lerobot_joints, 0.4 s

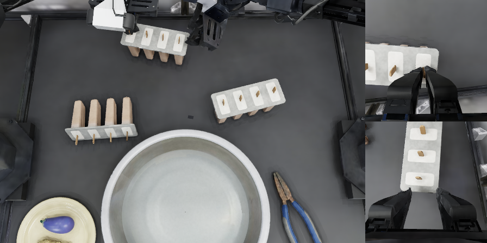R joints -39 20 6 33 36 -52, 286 -10 123, 8 60 -80, 99 -15 -1, 36. L joints 44 26 -9 -6 81 144, 303 136 110, -17 2 -99, 13 99 0, 3. Camera -149 3 795, 30 1 -95, 0 -100 -1
{"right_j1.pos": -38.7, "right_j2.pos": 20.2, "right_j3.pos": 6.3, "right_j4.pos": 32.8, "right_j5.pos": 35.6, "right_j6.pos": -52.4, "right_grip.pos": 57, "left_j1.pos": 44.4, "left_j2.pos": 26.1, "left_j3.pos": -9.4, "left_j4.pos": -6.1, "left_j5.pos": 81.0, "left_j6.pos": 144.4, "left_grip.pos": 5}

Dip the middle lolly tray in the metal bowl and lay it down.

{"right_j1.pos": -37.9, "right_j2.pos": 11.1, "right_j3.pos": 7.6, "right_j4.pos": 28.7, "right_j5.pos": 40.7, "right_j6.pos": -46.8, "right_grip.pos": 100, "left_j1.pos": 37.7, "left_j2.pos": 15.8, "left_j3.pos": 6.4, "left_j4.pos": 2.4, "left_j5.pos": 65.3, "left_j6.pos": 135.9, "left_grip.pos": 0}
